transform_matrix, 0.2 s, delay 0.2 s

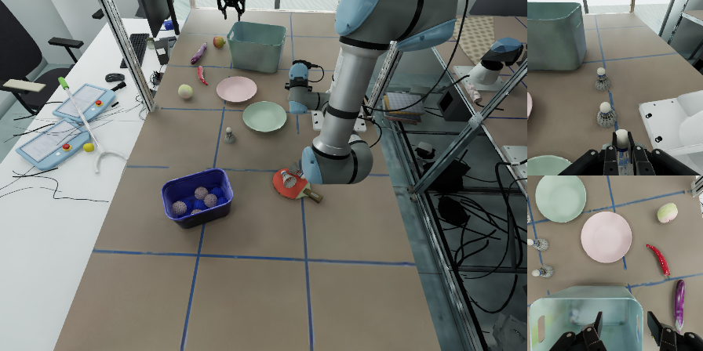R 558 -346 316, 0 -1 -100, 98 -19 0, 70. L 207 -27 118, -13 -64 -76, -98 19 0, 18. Camera 369 1119 988, 0 -58 -82, -100 -2 1
right matrix: 0.195 0.981 0.003 0.558 0.981 -0.195 -0.008 -0.346 -0.008 0.004 -1.000 0.316; gripper: 0.070
left matrix: -0.145 -0.982 -0.125 0.207 -0.748 0.191 -0.636 -0.027 0.648 0.002 -0.762 0.118; gripper: 0.018

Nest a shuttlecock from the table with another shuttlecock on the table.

right matrix: 0.195 0.981 0.002 0.558 0.981 -0.195 -0.007 -0.346 -0.006 0.004 -1.000 0.316
left matrix: -0.144 -0.966 -0.215 0.197 -0.542 0.258 -0.799 -0.044 0.828 0.001 -0.561 0.154; gripper: 0.000
